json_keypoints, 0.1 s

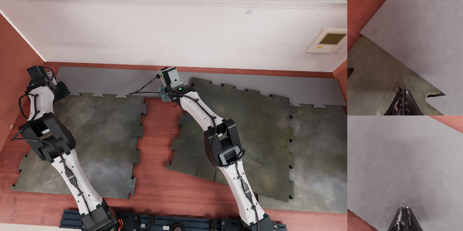R 579 90 49, 59 33 -74, 52 -86 3, 0. L 531 599 43, 46 30 -83, 57 -82 1, 0. Camera 43 17 832, 45 3 -89, 6 -100 -1
{"right": {"points": [508.4, 50.0, 138.1, 573.5, 98.4, 49.1, 583.9, 81.3, 49.6]}, "left": {"points": [475.5, 562.5, 142.8, 536.3, 590.8, 42.8, 525.0, 607.3, 42.5]}}

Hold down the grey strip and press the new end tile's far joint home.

{"right": {"points": [508.6, 47.8, 123.9, 570.9, 94.7, 32.2, 581.0, 77.5, 32.4]}, "left": {"points": [473.2, 564.1, 134.1, 531.9, 591.3, 32.5, 520.8, 607.9, 32.5]}}
